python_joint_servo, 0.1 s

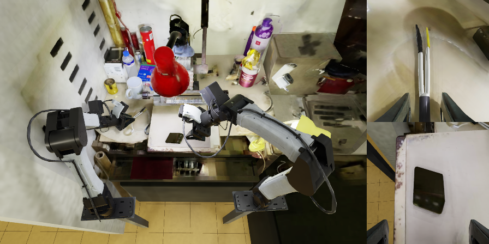R joints 37 84 72 -47 -29 -37, 241 -30 199, 8 66 -75, 99 -13 -2, 72. L joints 10 118 58 1 47 38, 432 260 13, 48 -66 -58, -73 -67 16, 29. Camera -137 -5 855, 53 -1 -85, -5 -100 -2
right.servo_j([0.638, 1.472, 1.258, -0.818, -0.502, -0.654])
right.gripper.move(0.072)
left.servo_j([0.170, 2.053, 1.015, 0.021, 0.828, 0.668])
left.gripper.move(0.029)

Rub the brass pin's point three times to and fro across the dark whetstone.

left.servo_j([0.171, 2.027, 1.021, -0.023, 0.816, 0.668])
left.gripper.move(0.030)
